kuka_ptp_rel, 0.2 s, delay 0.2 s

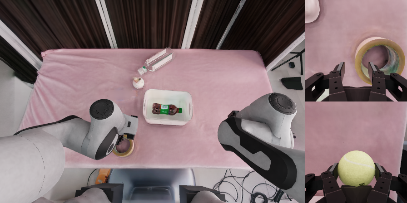R joints -6 -19 -14 -168 -9 148 35, 317 -349 128, 0 0 -100, -100 2 0, 61. L joints -21 -10 0 -169 -1 160 32, 310 133 86, 1 -1 -100, -99 12 -1, 42. Camera 143 -20 849, 40 2 -92, 2 -100 -1

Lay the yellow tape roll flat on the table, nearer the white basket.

R: GRIP(20.7)
L: PTP_REL {A1 0.00, A2 2.67, A3 -0.04, A4 0.21, A5 -0.15, A6 2.40, A7 0.11}
L: GRIP(42.6)
